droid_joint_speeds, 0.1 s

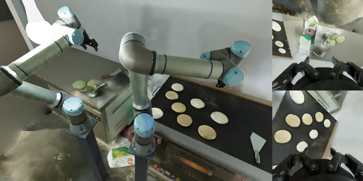R joints 20 -98 105 -110 -64 13, 398 -596 433, 49 -2 -87, 86 17 48, 87. L joints 72 -127 112 -104 -83 -15, 371 284 534, 49 -3 -87, 1 100 -2, 88. Camera -479 -339 957, 74 24 -63, 31 -95 0

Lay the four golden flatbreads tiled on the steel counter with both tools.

[-0.46, 0.53, -0.08, -0.25, 0.13, 0.97, 0.00, 0.00, 0.00, 0.00, 0.00, 0.00, 0.00, 0.00]
